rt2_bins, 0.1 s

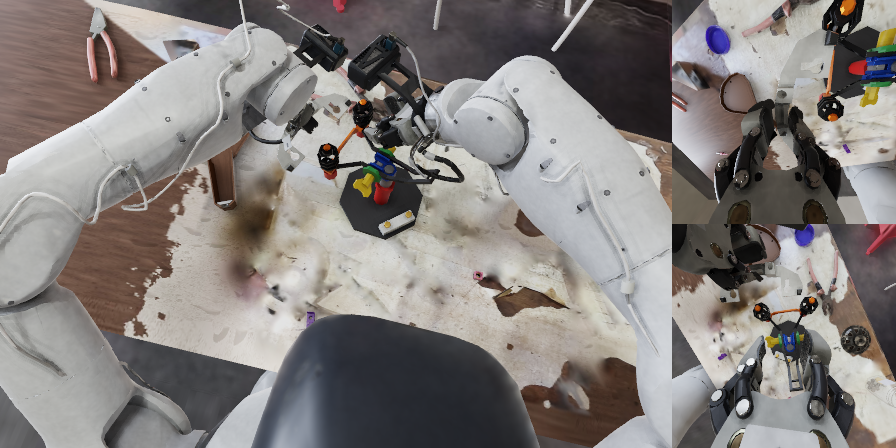R 528 37 304, 32 56 -76, 87 -50 0, 50. L 546 181 246, 39 2 -92, -43 -88 -20, 18. Camera 159 27 868, 31 7 -95, 22 -98 0

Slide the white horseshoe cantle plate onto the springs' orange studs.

0 128 128 128 128 128 128 147 130 126 129 126 128 129 255
